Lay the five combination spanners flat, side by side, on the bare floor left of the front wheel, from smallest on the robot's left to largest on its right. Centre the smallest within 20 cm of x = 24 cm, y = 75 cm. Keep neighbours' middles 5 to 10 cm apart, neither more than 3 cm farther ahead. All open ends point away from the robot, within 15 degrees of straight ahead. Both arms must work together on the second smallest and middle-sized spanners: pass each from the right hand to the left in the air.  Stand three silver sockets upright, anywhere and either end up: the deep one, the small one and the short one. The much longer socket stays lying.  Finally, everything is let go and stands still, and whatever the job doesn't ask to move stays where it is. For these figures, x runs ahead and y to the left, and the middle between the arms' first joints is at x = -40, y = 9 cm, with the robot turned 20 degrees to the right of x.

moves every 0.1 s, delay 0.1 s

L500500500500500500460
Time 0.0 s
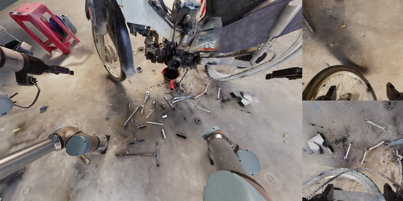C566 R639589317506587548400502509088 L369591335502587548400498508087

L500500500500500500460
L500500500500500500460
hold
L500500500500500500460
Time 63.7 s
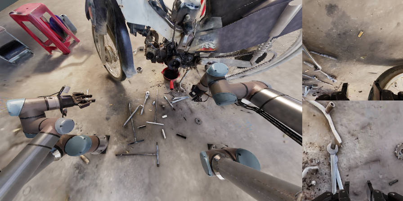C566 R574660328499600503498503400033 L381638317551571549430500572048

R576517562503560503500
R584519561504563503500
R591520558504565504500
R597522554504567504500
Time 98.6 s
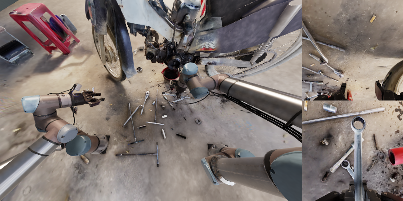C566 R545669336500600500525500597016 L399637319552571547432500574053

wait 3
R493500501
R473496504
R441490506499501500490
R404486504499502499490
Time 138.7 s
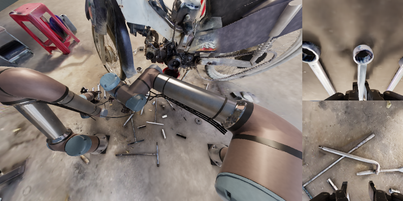C566 R455646301502600499535500594041 L341694365480571568404500472013

L500500500500500500516
L500499500500500500516
L500499500500500500516
L500499500500500500516
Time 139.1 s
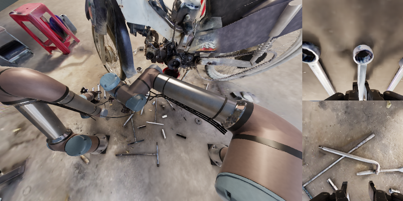C566 R455646301502600499535500594041 L341694365480571568404500472015

L500487500500500500511
L500474499
L498454495
L496438491
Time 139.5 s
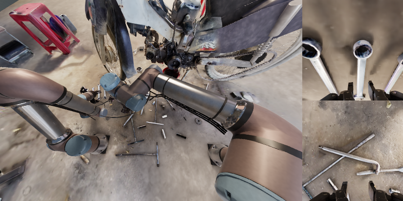C566 R455646301502600499535500594041 L341691365480571568404500472029

L494425486
L493418483
L494424483
L494431483
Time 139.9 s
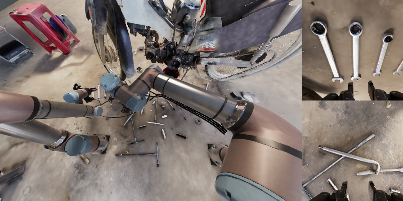C566 R455646301502600499535500594041 L339672362480571568404500471029

L496451488
L498468492
L499483495
L500492498
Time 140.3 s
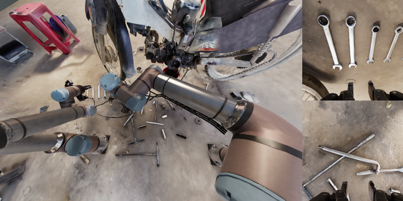C566 R455646301502600499535500594041 L338660359480571568404500471029

L500497499
hold
hold
hold
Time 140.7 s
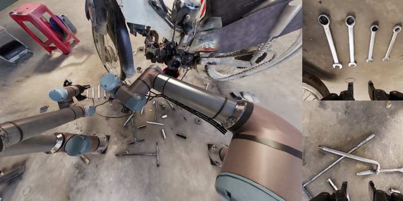C566 R455646301502600499535500594041 L338660359480571568404500472029

hold
R507506497497503499500
R526523489492510495500
R553546476484521490500
R583568458475533483500
R573560462478529485500
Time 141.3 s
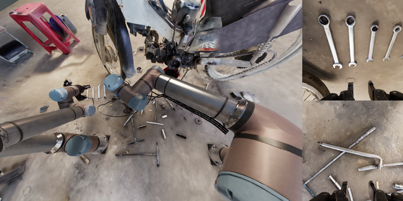C566 R460651298506600493542504591041 L338660359480571568404500472029

R591567446473538480500
R603567430470544475500
R585552441475536479500
R592550427473541475500
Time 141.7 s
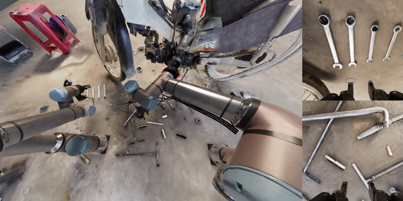C566 R482668287516594469568512572041 L338660359480571568404500472029

R590541421473541473500
R585534419473540473500
R569525431478533476500
R547515451484523483500
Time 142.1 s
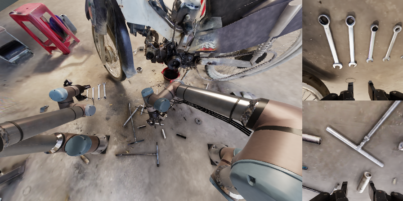C566 R504679270520580443590508543041 L338660359480571568404500472029

R527508470491514489500
R514503484495507494500
R506501492498504497500
R503500496
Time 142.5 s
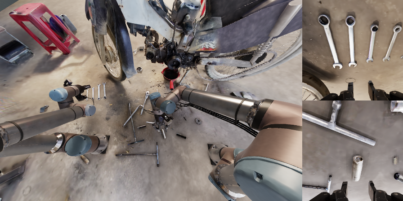C566 R513681261520571433596500529041 L338660359480571568404500472029

R501500498
hold
hold
hold
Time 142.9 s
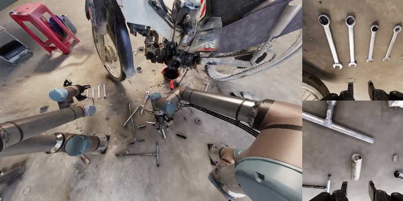C566 R514681260520571432596499527041 L338660359480571568404500472029

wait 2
R500513497
R501536489500499501500
R502547484
R503543484
R502531488
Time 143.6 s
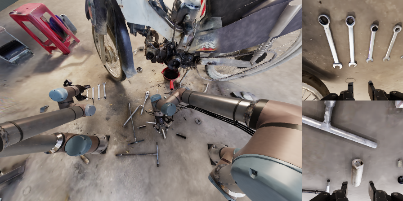C566 R514687258519571432596500527041 L338660359480571568404500472029

R502518492
R501510495
R501505497
R501503498
